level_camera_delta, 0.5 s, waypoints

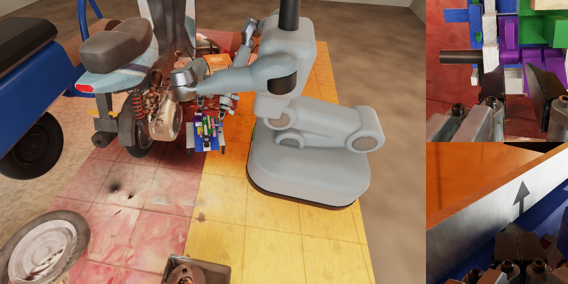R 31 1015 982, -26 66 -70, 7 -71 -70, 0. L -78 896 1023, 0 100 0, 9 0 -100, 18. Camera 1126, 0 76 65, 100 0 0

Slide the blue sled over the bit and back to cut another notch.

R479497499500501502500 L500500500500500500501
